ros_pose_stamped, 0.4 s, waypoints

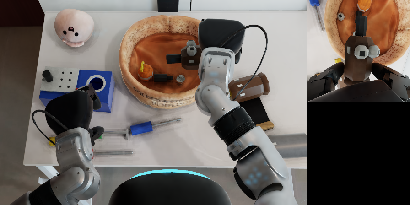R 430 -77 116, 10 5 -99, 99 11 10, 48, tips -17 56 129, -18 113 126, -50 44 58. L 300 150 89, 22 -30 -93, 97 15 18, 35, tips 10 62 124, 12 104 130, 46 41 54. Camera 1 3 849, 40 4 -92, 3 -100 -3
right_pose: {position: {x: 0.4297, y: -0.0773, z: 0.1162}, orientation: {x: 0.665, y: 0.745, z: 0.053, w: 0.019}}
right_gripper: {position: 0.0478}
right_thumb: {thumb_x: -0.0170, thumb_y: 0.0556, thumb_z: 0.1287}
right_index: {index_x: -0.0183, index_y: 0.1128, index_z: 0.1261}
right_middle: {middle_x: -0.0502, middle_y: 0.0439, middle_z: 0.0584}
left_pose: {position: {x: 0.3001, y: 0.1495, z: 0.0889}, orientation: {x: 0.652, y: 0.734, z: -0.042, w: 0.184}}
left_gripper: {position: 0.0345}
left_thumb: {thumb_x: 0.0102, thumb_y: 0.0619, thumb_z: 0.1240}
left_index: {index_x: 0.0119, index_y: 0.1042, index_z: 0.1305}
left_middle: {middle_x: 0.0461, middle_y: 0.0408, middle_z: 0.0543}

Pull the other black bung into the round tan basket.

right_pose: {position: {x: 0.4298, y: -0.0774, z: 0.1162}, orientation: {x: 0.665, y: 0.745, z: 0.053, w: 0.019}}
right_gripper: {position: 0.0000}
right_thumb: {thumb_x: -0.0170, thumb_y: 0.0559, thumb_z: 0.1286}
right_index: {index_x: -0.0184, index_y: 0.1131, index_z: 0.1261}
right_middle: {middle_x: -0.0502, middle_y: 0.0439, middle_z: 0.0583}
left_pose: {position: {x: 0.3029, y: 0.0952, z: 0.0619}, orientation: {x: 0.648, y: 0.738, z: -0.042, w: 0.184}}
left_gripper: {position: 0.0327}
left_thumb: {thumb_x: 0.0103, thumb_y: 0.0616, thumb_z: 0.1241}
left_index: {index_x: 0.0118, index_y: 0.1036, index_z: 0.1303}
